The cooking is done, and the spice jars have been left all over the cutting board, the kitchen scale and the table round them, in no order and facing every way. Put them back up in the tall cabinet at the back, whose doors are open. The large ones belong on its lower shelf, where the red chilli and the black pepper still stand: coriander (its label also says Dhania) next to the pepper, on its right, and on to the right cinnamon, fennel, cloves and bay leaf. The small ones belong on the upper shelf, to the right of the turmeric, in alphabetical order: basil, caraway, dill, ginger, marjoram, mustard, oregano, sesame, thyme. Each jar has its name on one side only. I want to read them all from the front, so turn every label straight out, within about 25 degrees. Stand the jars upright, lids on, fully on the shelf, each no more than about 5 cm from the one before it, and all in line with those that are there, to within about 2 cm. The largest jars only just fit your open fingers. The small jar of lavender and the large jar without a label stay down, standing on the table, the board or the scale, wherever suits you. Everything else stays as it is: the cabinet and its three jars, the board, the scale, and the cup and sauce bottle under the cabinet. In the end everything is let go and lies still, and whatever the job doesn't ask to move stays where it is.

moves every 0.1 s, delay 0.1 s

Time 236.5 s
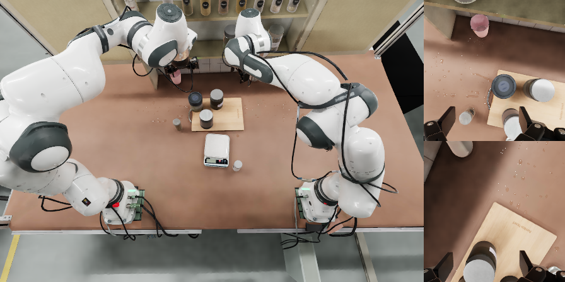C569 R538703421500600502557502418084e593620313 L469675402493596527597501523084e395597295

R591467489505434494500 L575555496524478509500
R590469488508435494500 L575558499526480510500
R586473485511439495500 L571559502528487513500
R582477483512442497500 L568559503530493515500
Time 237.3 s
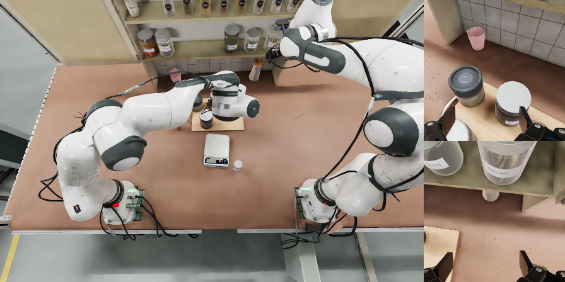C569 R585683428495597525599501516084e623598299 L504710395462568563586502551084e430621303

R551500480507486500500 L533533514524502511500
R534506481503491499500 L522519515519502508500
R516510483501493498500 L515502513513502505500
R506511485500494498500 L511489511509502502500
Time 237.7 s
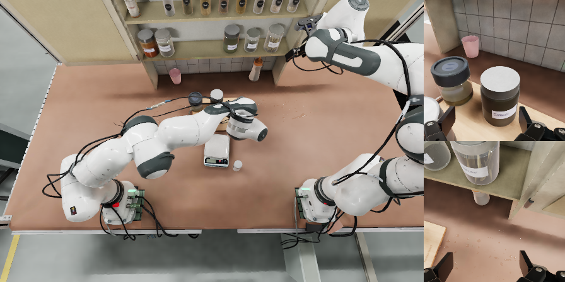C569 R605678427487594533595502531084e636594291 L514729395453546576586503551084e447645301

R502511487500495497500 L509483508507502501500
R502510487499495497500 L508483505506503501500
R502509487499495497500 L507486503505503501500
R502509487499495498500 L506489502504503502500
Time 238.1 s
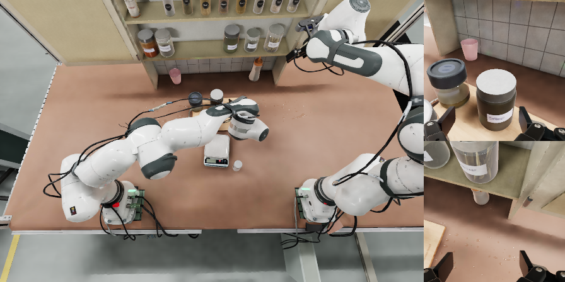C569 R605679426487594533595501532084e637594290 L515728397453544577585501552084e448649301

R501507488499496498500 L505491501504503501500
R500503490 L504494500503502501500
R499500494 L502496499
R499498497
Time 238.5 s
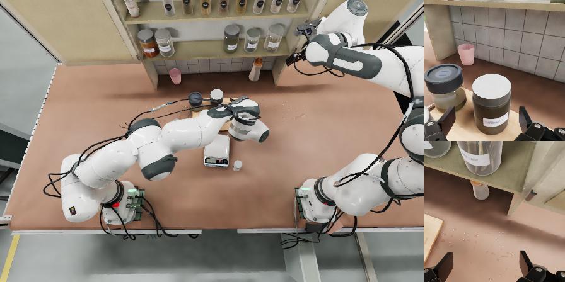C569 R606681424488594532593499536084e638594289 L517726398454541579587500550084e448649300

hold
L497501501
R502500502 L497502501
R501501502 L498502500
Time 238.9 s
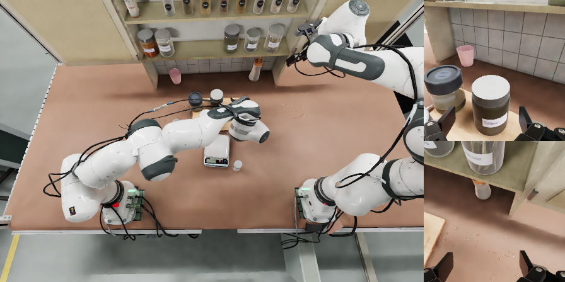C569 R605681423487594532593500536084e639594288 L517725398454540580587500550084e448649300

R500501502 L498502499
L498502499
L499502499
R500501502
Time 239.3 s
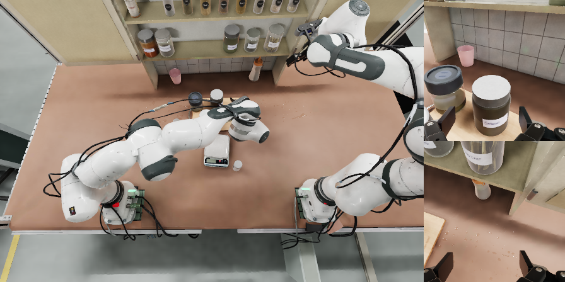C569 R605681423487594532593500536084e639594288 L517725398454540579587500550084e448649300

R501501502
R501501502
R501501502
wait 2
L498505505
L496510510
L490516524
L486521535
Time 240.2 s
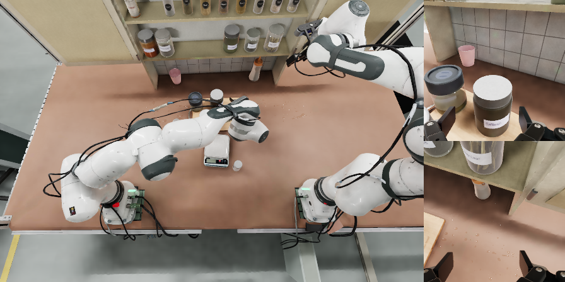C569 R606681423488594532593500536084e639594288 L515726399453540579586500551084e448649301

L484522541
L483522541
L486517535
L490513529
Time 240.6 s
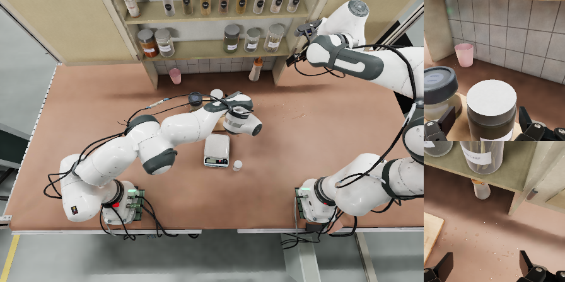C569 R606681423488594532593500536084e638594289 L510731408453541578586501551084e447650305

L494509522
L496507518
L498506515
L499505513
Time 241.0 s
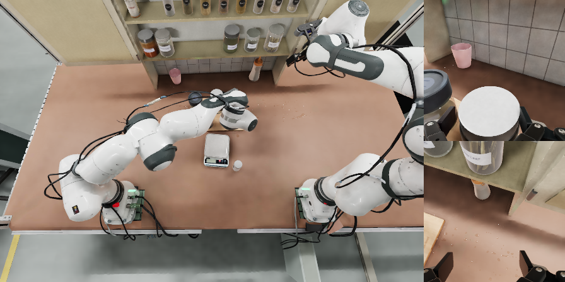C569 R606681423488594532593500536084e638594289 L506734415453541578586500551084e446652309

L500505510
L501504508
L502504506501502500471
L503504506501502500471
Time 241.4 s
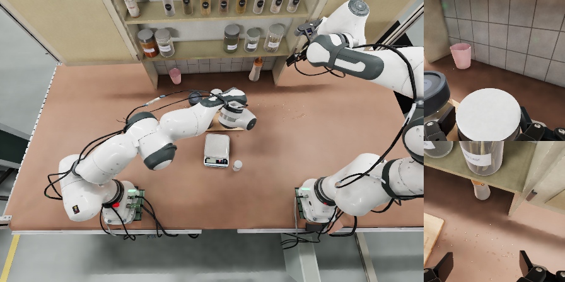C569 R606681423488594532593500536084e638594289 L505734417453541578586500551084e445652310

L503503505501502500472
L502504505500501500477
L501494503500501500477
L500485500500501500477
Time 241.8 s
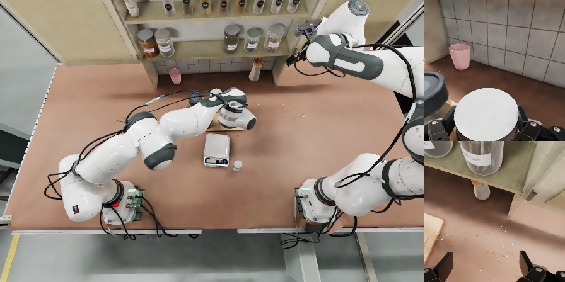C569 R606681424488594532593500536084e638594289 L505734418454541579586500550078e445652310

L500466498500503501490
L500446497500505501490
L496420502500512501490
L492401505500519501490
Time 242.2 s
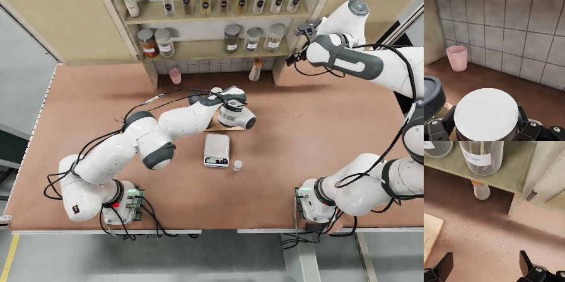C569 R606681424488594532593500536084e638594289 L506730419457541581588499548078e443647309

L484391509499525502490
L475390510498529502490
L467395512498532502490
L463401514497533502490
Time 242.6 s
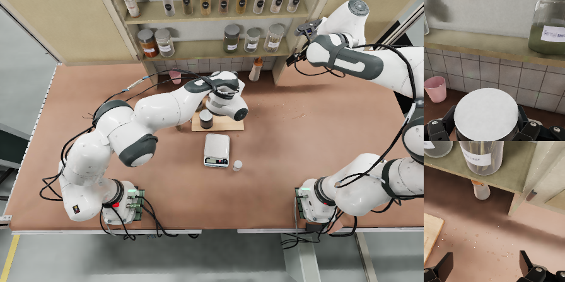C569 R606681424488594532593500536084e638594289 L507702426479539590597498523078e432626306

L462407517498533503490
L464409521499533503490
L469422525500527502490
L474435529501520502490
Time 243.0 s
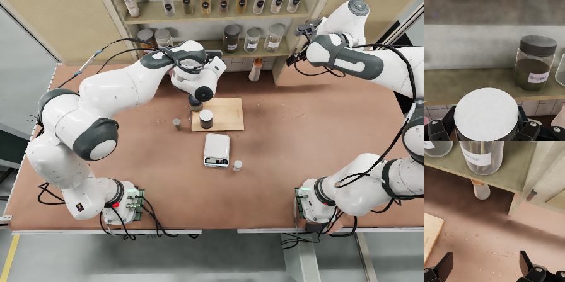C569 R606681423488594532593500536084e638594289 L498677435511542590599498489078e412608305

L485458526503511502490
L496477522503506502490
L507484514504503502490
L513483510504502501490
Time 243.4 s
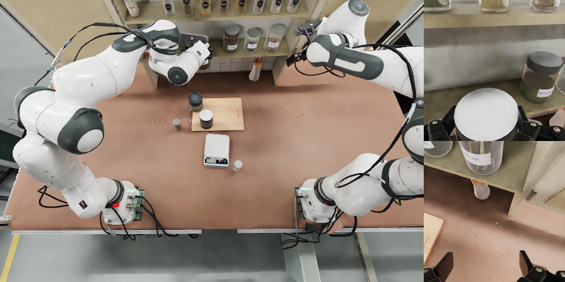C569 R606681423488594532593500536084e638594289 L489670441522544587597498477078e404604306

L513480509505502501490
L512476509505501501490
L511475509505501501490
L511474509505501500490
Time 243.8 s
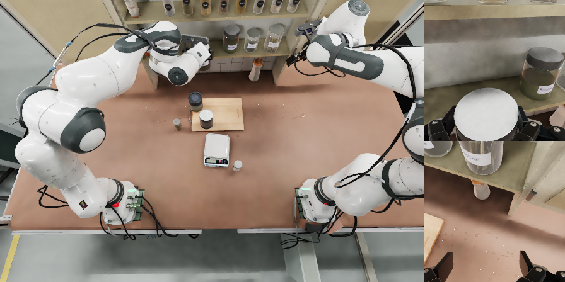C569 R606681423488594532593500536084e638594289 L490671441522544587597499476078e404605307

L510478508505501500490
L507486506503500500490
L503495504
L500501502
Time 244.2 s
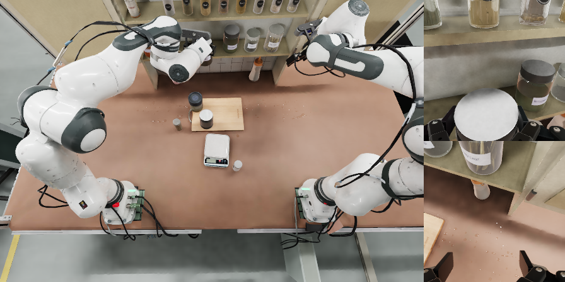C569 R606681423488594532593500536084e638594289 L492665443524541588597499474078e405605307

L498503501
L498502500
hold
L499499499
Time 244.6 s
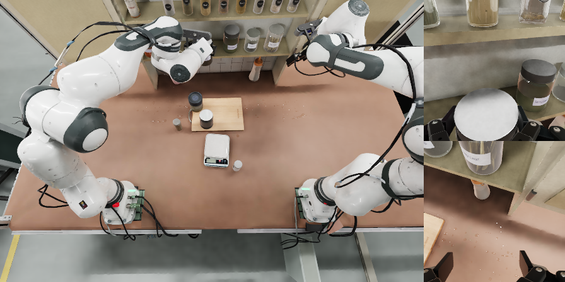C569 R606681423488594532593500536084e638594289 L493666444523540589597500475078e405606307

L499498499
L499499499
L499499499
L499499498
L499499498
L503500508
L507500518
L512502535
L516506549
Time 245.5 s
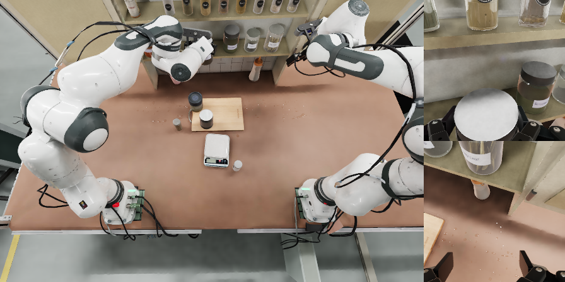C569 R606681423488594532593500536084e638594289 L493664445522540589597500475078e406607308

L519510559
L521512564
L521512558
L519511551501503499490
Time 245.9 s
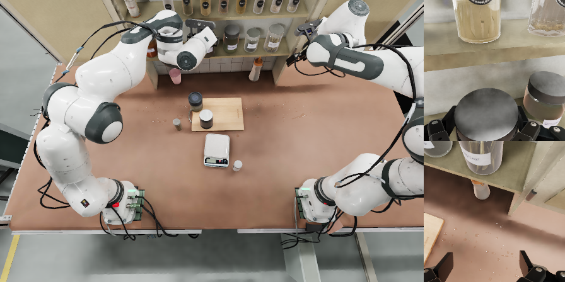C569 R606681423488594532593500536084e638594289 L496665459520542589597501477078e411615317

L515511537501503498490
L510510525501503498490
L506509513501503498490
L503508505501503498490
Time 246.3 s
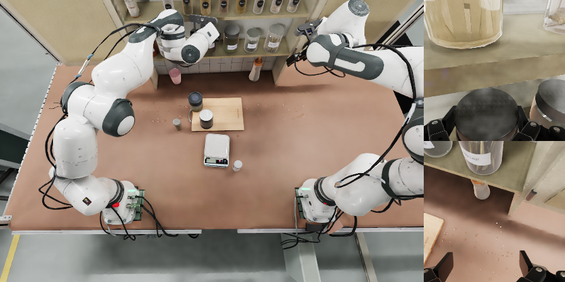C569 R606681423488594532593500536084e638594289 L498669469520541589597502477078e413624325

L502505502500502498490
L501503502
L501503502
L501503502
L501503502
L500503502
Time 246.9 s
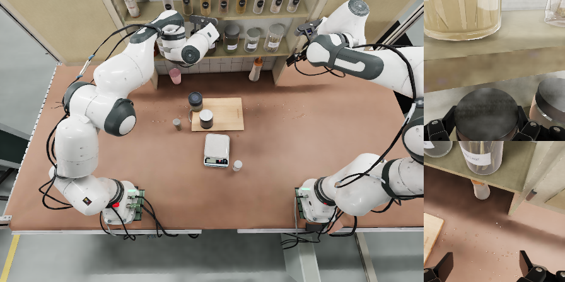C569 R606681423488594532593500536084e638594289 L499670470521541589597501476078e414625326

L500503502
L500502501
hold
hold
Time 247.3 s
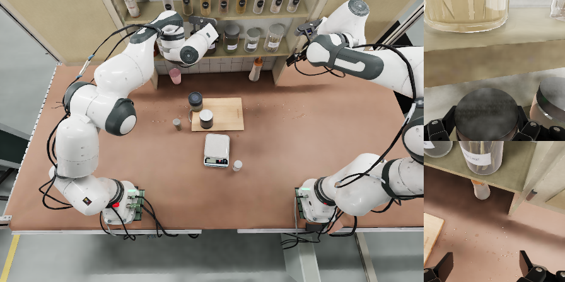C569 R606681423488594532593500536084e638594289 L498671470522541588597500476078e414625326

hold
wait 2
L500499498501501500514
L498500497501500500507
L496500494500500500507
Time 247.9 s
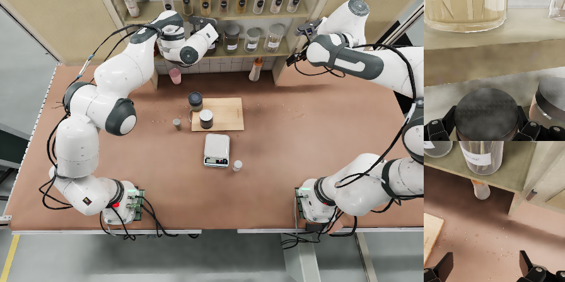C569 R606681423488594532593500536084e638594289 L499671470523541588597500475079e414625326

L494500491
L493502487
L492505483
L491507479
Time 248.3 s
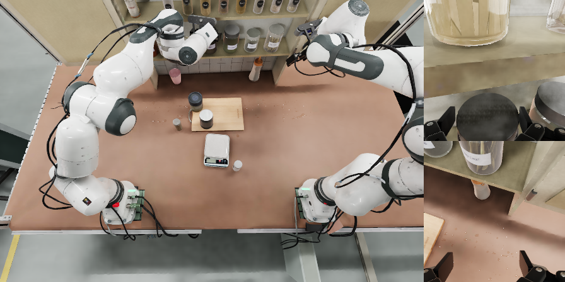C569 R606681423488594532593500536084e638594289 L499668470524538589597499474085e414624326

L490510475497499502500
L487511469497499502500
L485511464496499502500
L482511453496499501500
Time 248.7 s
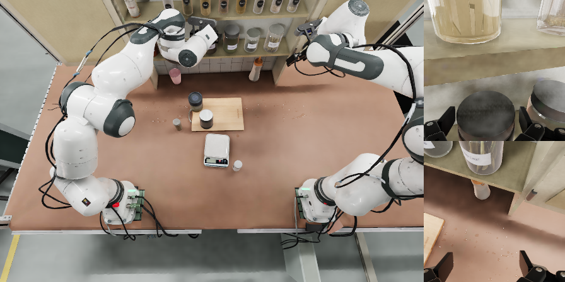C569 R606681423488594532593500536084e638594289 L499668467524537590597500474085e414622323

L479511445496499501500
L482514432494501502500
L487518422491504503500
L494526412485507505500
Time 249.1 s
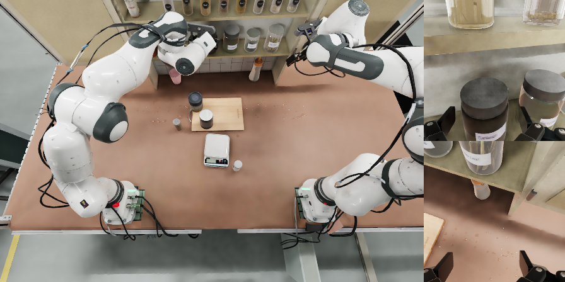C569 R606681423488594532593500536084e638594289 L498668456526537589596500472085e412615316

L499533406480509507500
L502540401475511510500
L503544398473512512500
L504547396473513514500
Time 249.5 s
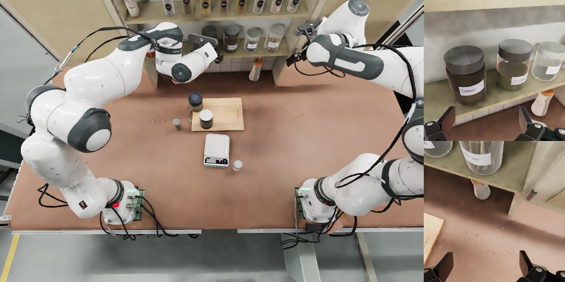C569 R606681423488594532593500536084e638594289 L502674434532552579593498463085e406606307

L503548396473513515500
L503549396474513516480
L504549397475513517480
L505549399475513518481
